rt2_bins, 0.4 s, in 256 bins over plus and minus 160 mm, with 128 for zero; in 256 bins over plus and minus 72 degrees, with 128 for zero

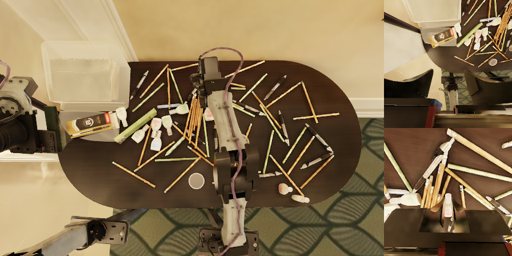R 499 -124 22, 33 7 -94, 24 -97 1, 15. L 276 275 303, 47 -1 -88, 1 -100 2, 87. Camera 195 -85 822, 24 2 -97, 8 -100 0

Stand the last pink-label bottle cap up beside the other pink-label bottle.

0 129 86 169 131 115 120 255 128 128 128 128 128 128 0
